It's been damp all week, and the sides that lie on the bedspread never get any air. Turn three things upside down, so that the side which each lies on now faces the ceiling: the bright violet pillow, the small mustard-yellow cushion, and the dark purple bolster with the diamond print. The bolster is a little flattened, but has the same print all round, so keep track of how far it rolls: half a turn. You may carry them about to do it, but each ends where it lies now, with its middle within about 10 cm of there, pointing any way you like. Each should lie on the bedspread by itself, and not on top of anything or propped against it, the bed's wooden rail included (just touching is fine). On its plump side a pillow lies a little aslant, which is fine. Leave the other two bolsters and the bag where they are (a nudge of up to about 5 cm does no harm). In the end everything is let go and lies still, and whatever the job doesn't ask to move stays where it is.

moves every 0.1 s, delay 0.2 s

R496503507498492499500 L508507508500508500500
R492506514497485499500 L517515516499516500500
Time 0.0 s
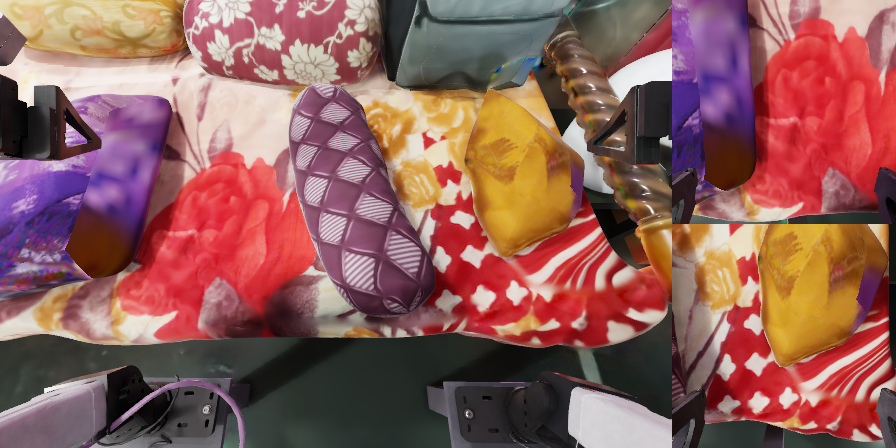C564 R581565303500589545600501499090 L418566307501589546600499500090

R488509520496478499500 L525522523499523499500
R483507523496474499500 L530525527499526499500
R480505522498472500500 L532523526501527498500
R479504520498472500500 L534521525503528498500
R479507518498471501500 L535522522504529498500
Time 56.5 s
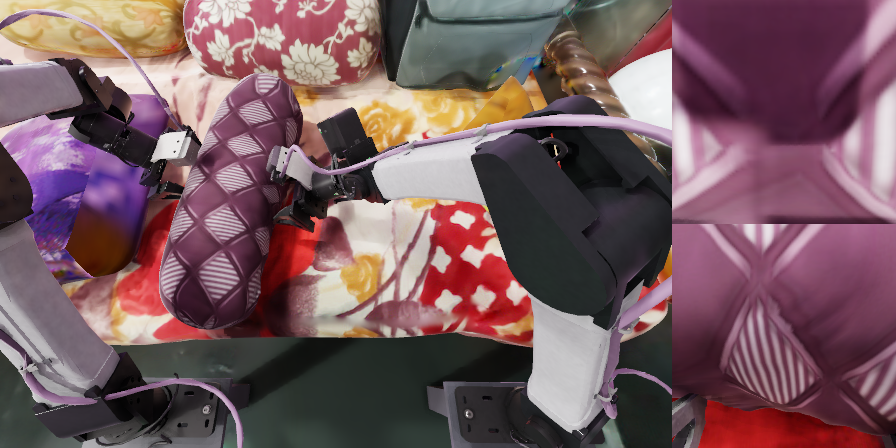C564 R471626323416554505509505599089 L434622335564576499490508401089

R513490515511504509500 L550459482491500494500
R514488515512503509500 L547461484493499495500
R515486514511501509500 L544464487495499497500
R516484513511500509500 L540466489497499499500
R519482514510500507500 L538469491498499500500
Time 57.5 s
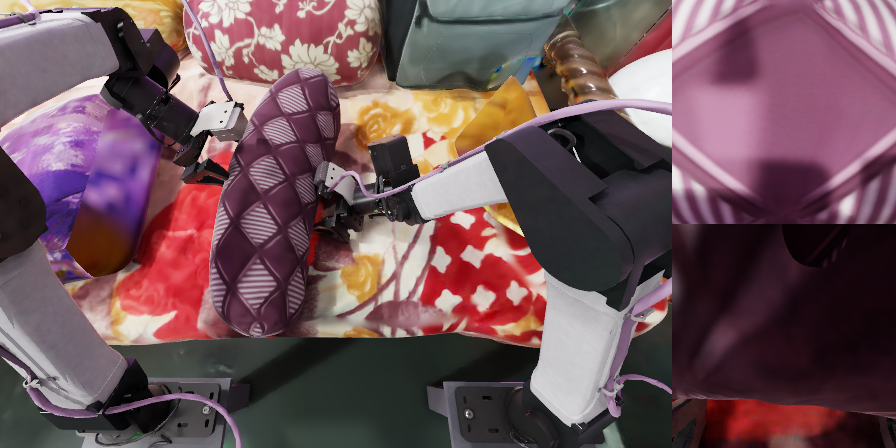C564 R488634323414549511515504599089 L460605329563577491487498401089

R533475504508498502500 L535488497503499508500
R538472501507498501500 L537493497503499508500
R532473499507498500500 L530497498503498507500
R532473497506498499500 L530503499503498508500
R534475493505497497500 L531508499503498510500
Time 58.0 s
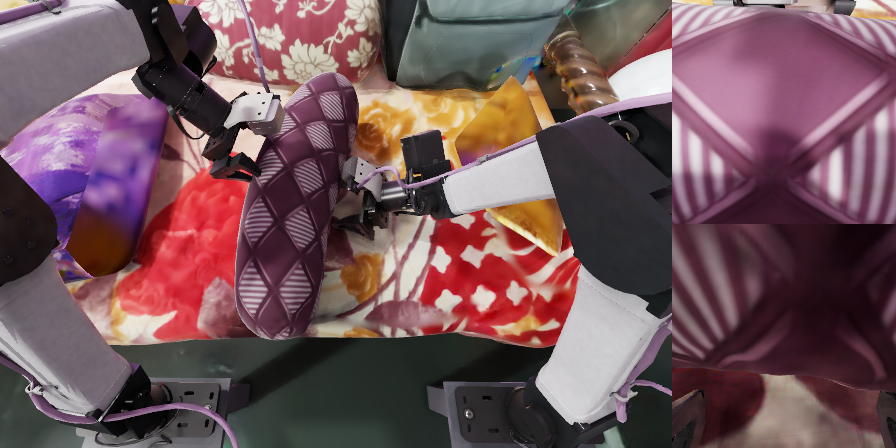C564 R501630324413548513516502599089 L474600327561579490486498401089

R534477492503497497500 L531511500504498510500
R535471493503498496500 L536515500504499511500
R533467491502497494500 L537519502505499511500
R527465493503497495500 L529515507505497509500
R525456498505497494500 L528511510506496508500
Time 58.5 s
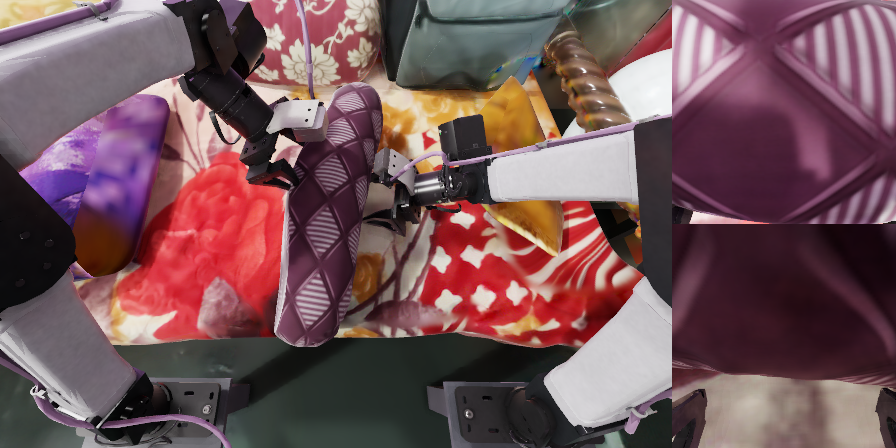C564 R514624322415551513516502599089 L488601323555582488485495401089

R525455496504497493500 L530509510506496507500
R523455495504497493500 L533507509507496506500
R523452496505497493500 L538509507507497505500
R522451495505497492500 L541514505506497505500
R519456495504497492500 L539517506505497504500
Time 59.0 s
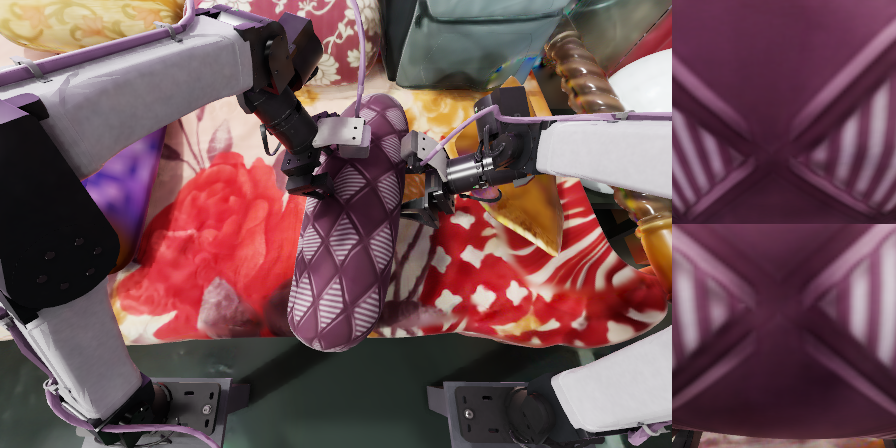C564 R525612321419558512516502599089 L501606322549587489486495401089

R521457492503497491500 L534519505504497504500
R525458490501499490500 L527524505502496506500
R523468491500500491500 L516524506501495507500
R522466490501500491500 L506521507501495508500
R522464489500499491500 L501519506501495508500
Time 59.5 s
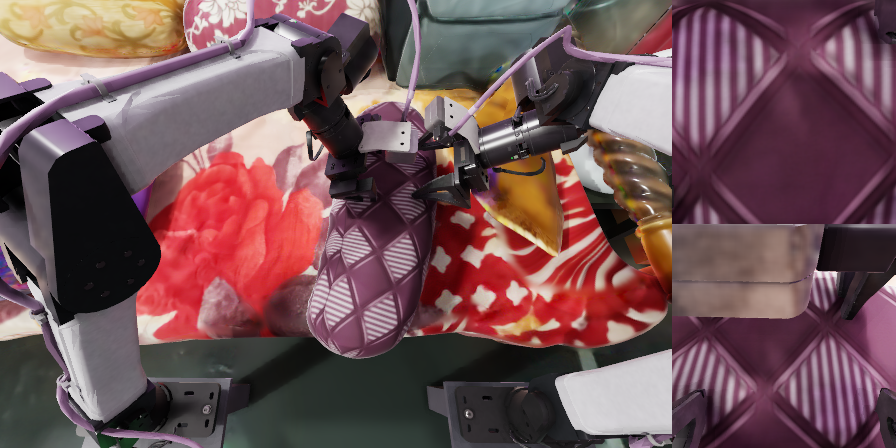C564 R531597321423563512514498599089 L517605320551585491484500401089

R523460490501499492500 L499510506501496508500
R524459491502499493500 L497501506501497507500
R520468488500499494500 L493487506502497506500
R516475487500499495500 L490475505502498504500
R512482489500499496500 L490471506503498503500
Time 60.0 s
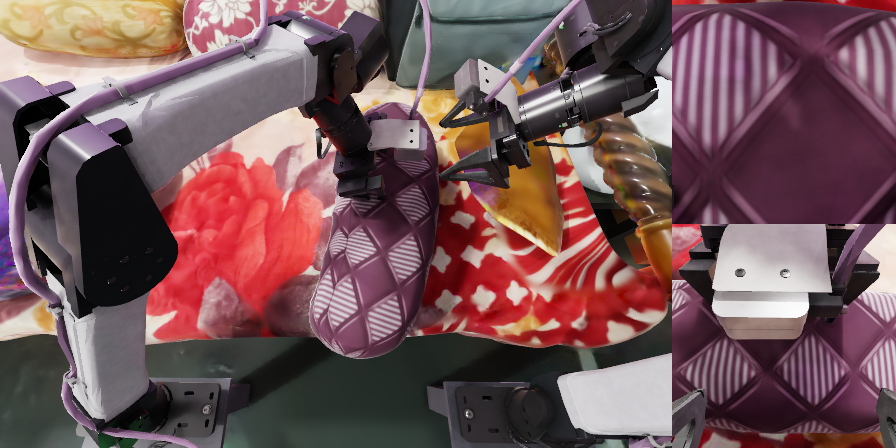C564 R538584320427568513514497599089 L518605321549587491486498401089

R509487491500499497500 L491468507504498501500
R508488494501499497500 L490473506503498501500
R507489496502499497500 L489477507503498501500
R507490497502499497500 L491478509504499501500
R507491497502500497500 L492482508504499500500
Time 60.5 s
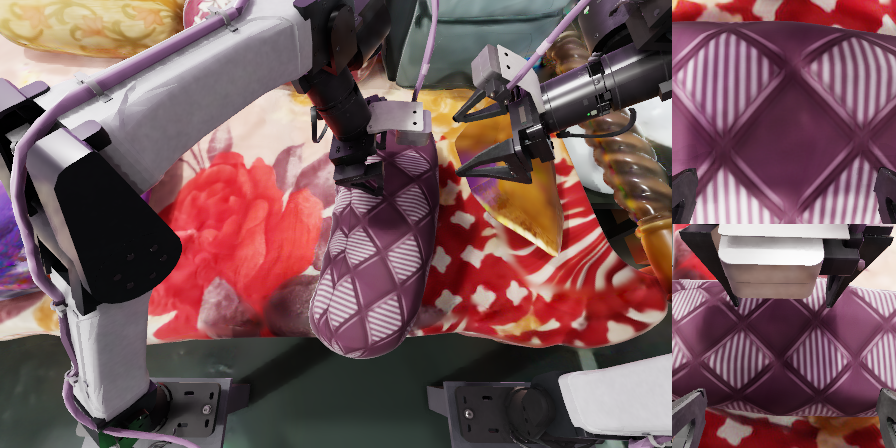C564 R540580318428569511514499599089 L516596320547588490487496401089

R507492498502500497500 L494485508504499500500
R507492498502500497500 L494487507503499500500
R507492499502500497500 L496484509505499499500
R507492499503500497500 L496484509505500499500
R507493499502500497500 L496486508504500499500
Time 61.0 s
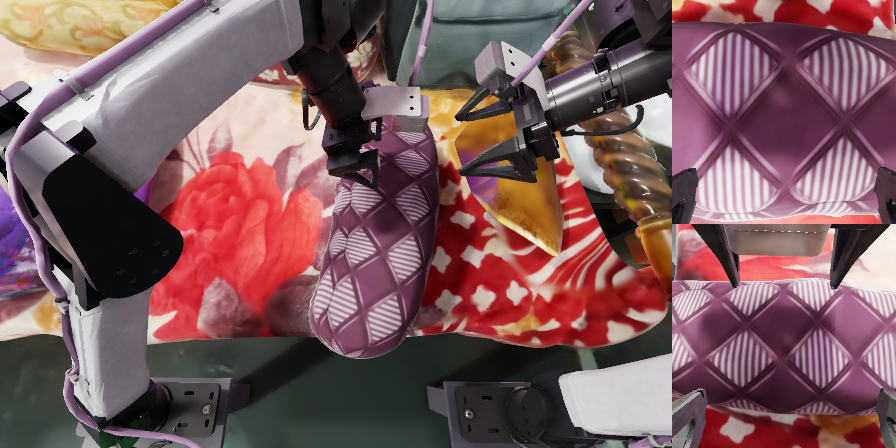C564 R541579317428569510513499599089 L514591320547588490488495401089

R507493499502500497500 L497488509504500499500
R507493499502500497500 L497492508504499499500
R506494499502500497500 L498494508504499499500
R506495499502500497500 L499495508504499499500
R506495499502500497500 L499495508504499499500
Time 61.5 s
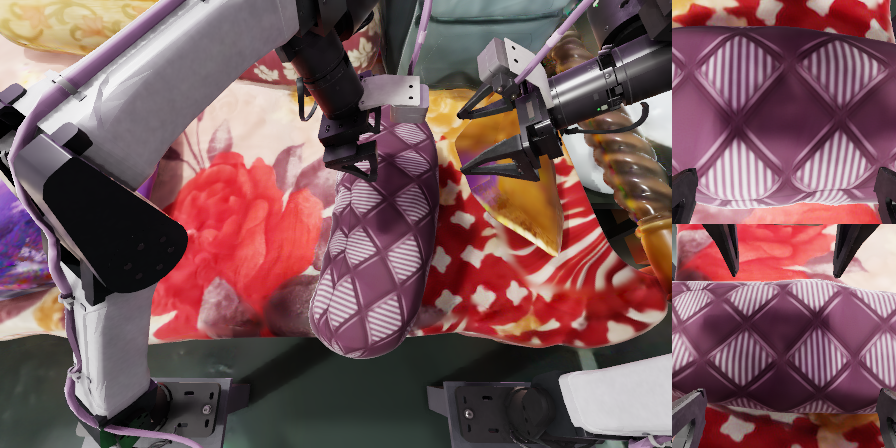C564 R541578317428569511514499599089 L513588320547588490487495401089

R505495500502500498500 L499495508504499499500
R503496499 L499495508504499499500
R501498499 L500495507504500499500
L501495506504500499500
L501496505504500499500
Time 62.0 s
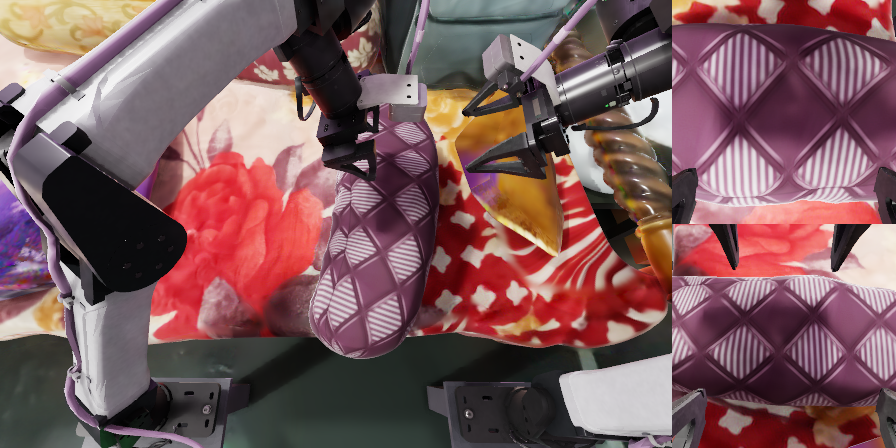C564 R543577318430570512514497599089 L513588321547588490488496401089

R500498499 L501498503
R500498499 L500498502
R500498499
L499499499
L499499498
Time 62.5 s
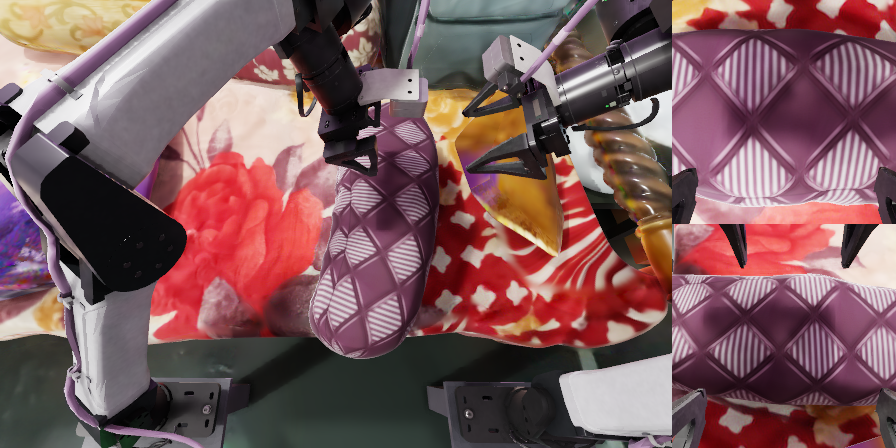C564 R543577317430570511513497599089 L513587323548587493488499401089

L499499498
L499499498
L499497498
L500496498
L500496498
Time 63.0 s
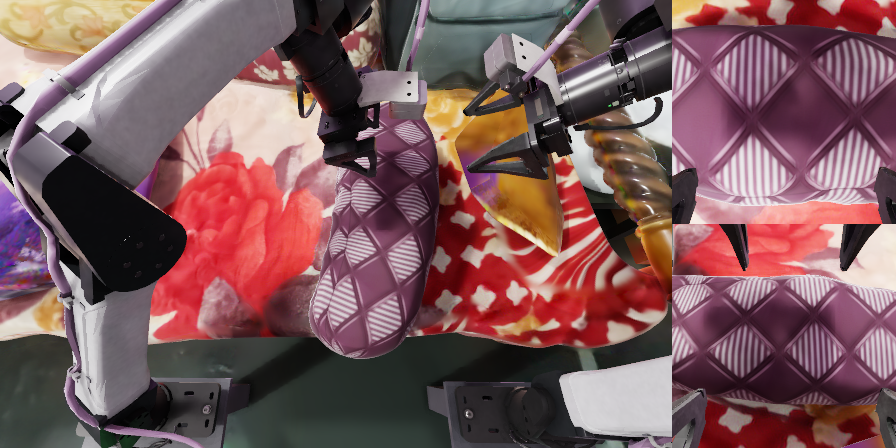C564 R543577317430570512513496599089 L513588323547588493488499401089

L500497498
hold
hold
hold
hold
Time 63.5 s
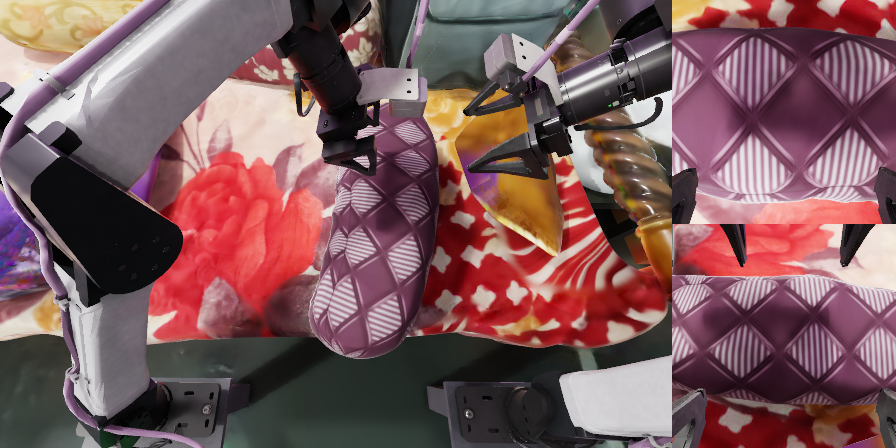C564 R543577317430570512513496599089 L513587322548588494488500401089

R502513497499500498500
R504526494498500496500
R506537492498501495500
R508541493499501493500
R508537497501501493500 L489510498499501497500
R508532500502501493500 L477519496498502494500
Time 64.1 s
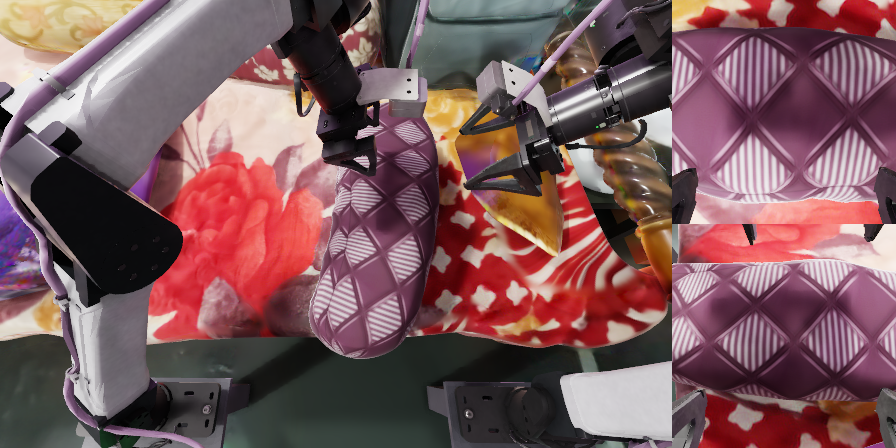C564 R543584314431572509514501599089 L513587322548588494488500401089

R507528502502501494500 L470521496498502491500
R507528501502501495500 L472515504502502486500
R506528501501501495500 L476513505503503483500
R505527501501501496500 L480514503503505483500
R503528503502501497500 L487520503503505482500
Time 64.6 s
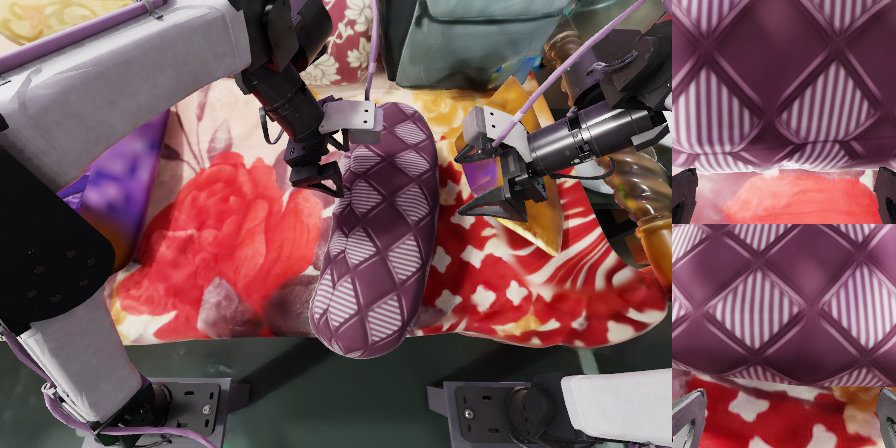C564 R545596311435576508514502599089 L500597318550586488489493401089

R501530504 L493527503502504482500
R501526505 L499523503502504484500
R500527506502501499500 L506524505503503484500
R499530507 L510527507503503484500
R498529505500501500500 L510526505502502486500
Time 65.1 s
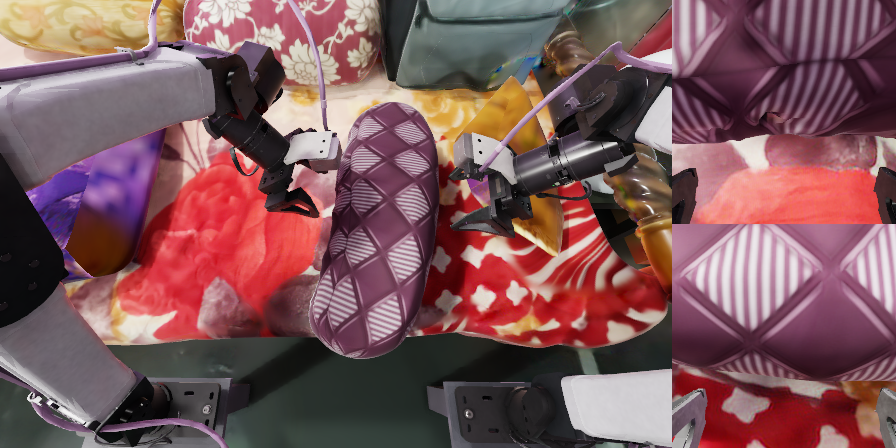C564 R546605310437577509514501599089 L492609317561578486486493401089

R497533505499501501500 L514527505501501488500
R496537506 L519531505500501489500
R490535503 L520527501498501492500
R485528503 L520520498497500494500
R480517503 L525505494497500495500
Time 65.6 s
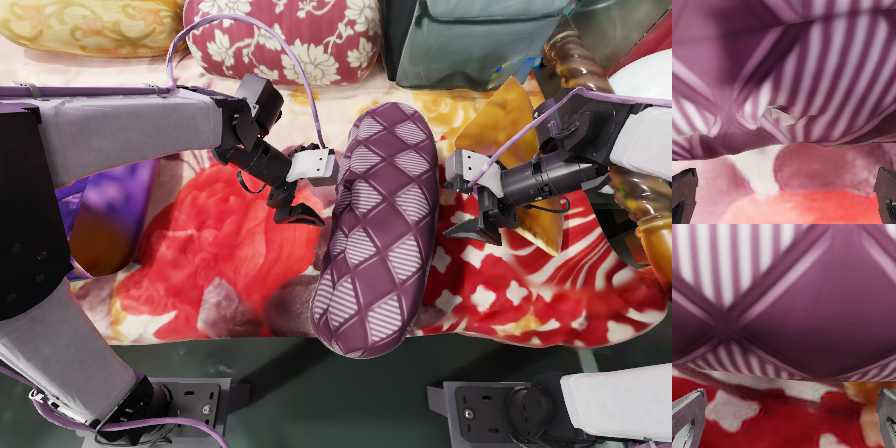C564 R546614311437577510515499599089 L495619318570570488484499401089

R478511503 L529496492497500496500
R477507503 L532491492497500497500
R472503504499501503500 L536486493497500496500
R468500507500500504500 L532484497498501495500
R465498510501499507500 L527481501498502492500
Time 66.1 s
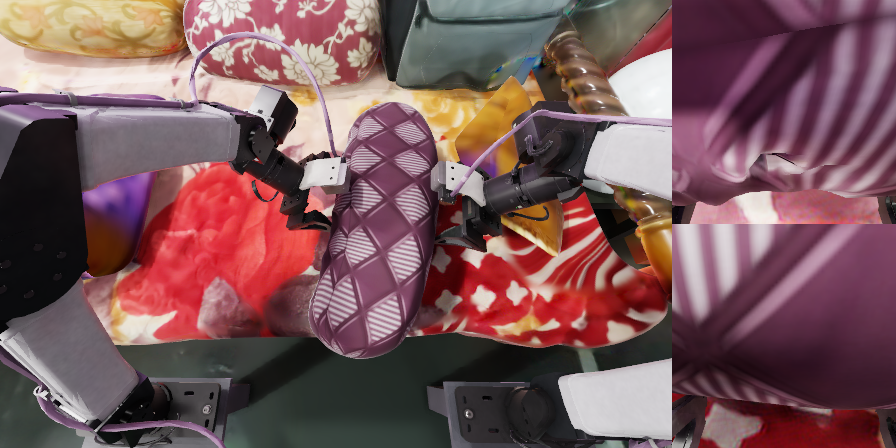C564 R543619310440579510516500599089 L499622317569571489486498401089

R457497517501499509500 L519481507499503491500
R449496524502498510500 L512483513499503490500
R441494532503498512500 L505485519499503489500
R437492540504499513500 L501488522498504489500
R438489544506500514500 L502489520497505488500
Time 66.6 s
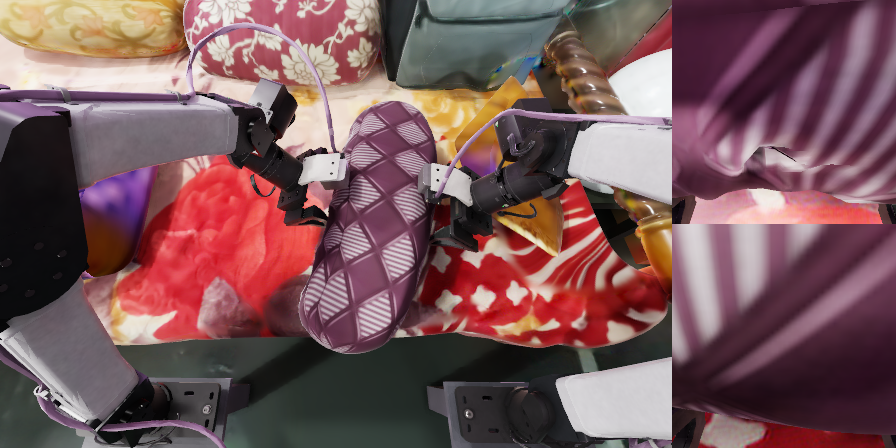C564 R539621310446584506517503599089 L496621320566574491488498401089

R440486548508501514500 L503490516496506488500
R446483546510501513500 L508490507495506488500
R450481543511500513500 L511491500494506488500
R459482538511500513500 L518495494492506488500
R466483536511499513500 L524500492492505488500
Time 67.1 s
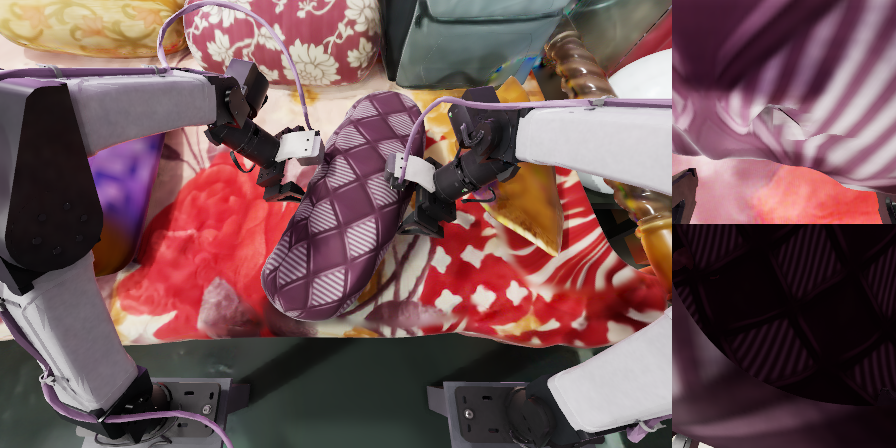C564 R528623316445584502517509598089 L487621332566575495489503401089

R479485534512499513500 L516504492491505488500
R488487534512499513500 L505508493491504488500
R497487532512499513500 L495509494491504488500
R504488528512498512500 L485507496492503491500
R511492523511498508500 L482504496493503493500
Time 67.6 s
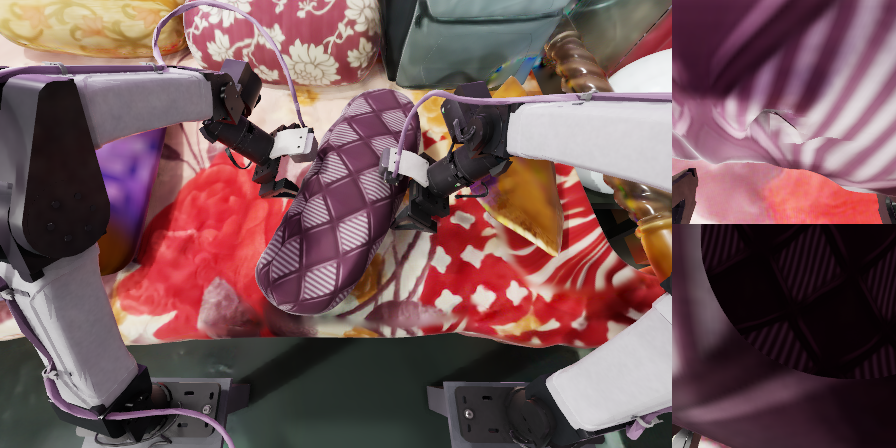C564 R526622319443582502517509598090 L485622334569573493487504401089

R514498510506498505500 L479502500495502495500
R511493504503497503500 L483495500495501495500
R509486501502497503500 L487489498494502496500
R503472500501497502500 L495476496494502496500
R499459501502498502500 L499466495494501497500
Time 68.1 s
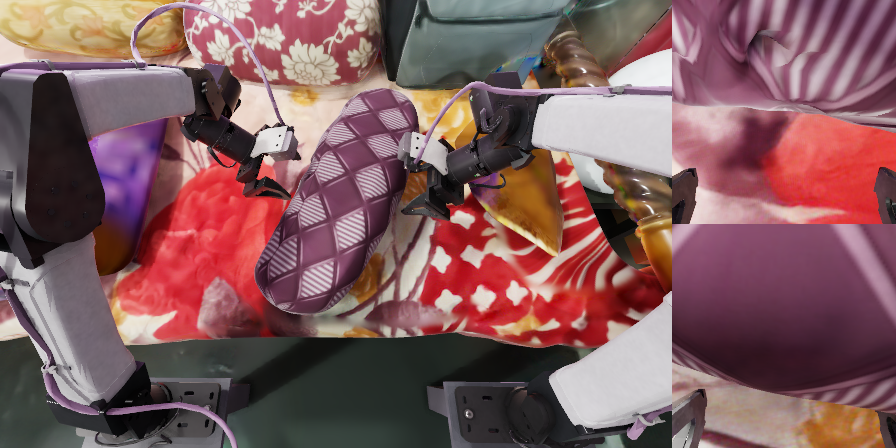C564 R532619325438577510518501598090 L477621335571569491485503401089

R496446501502498502500 L501458493493501497500
R496441499501499503500 L501449493494500497500
R496460497 L501458493495500497500
R497481493497499502500 L501472491495500497500
R497497492496499501500 L500486490494500497500
